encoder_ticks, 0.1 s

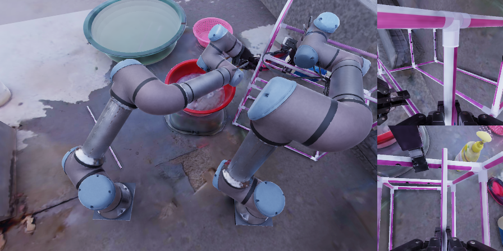R joints 60 -79 95 -117 -83 89, 607 -476 396, 22 0 -98, 86 -47 19, 8. L joints 45 -39 58 -149 -126 -39, 631 -355 372, -5 -79 -61, 30 57 -76, 16. Camera -123 -11 1128, 48 0 -88, 3 -100 2
2727,1151,3126,718,1102,3057,8,2558,1607,2702,357,611,1601,16

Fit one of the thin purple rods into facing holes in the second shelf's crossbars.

2721,1152,3128,715,1104,3053,0,2558,1607,2702,357,610,1601,0
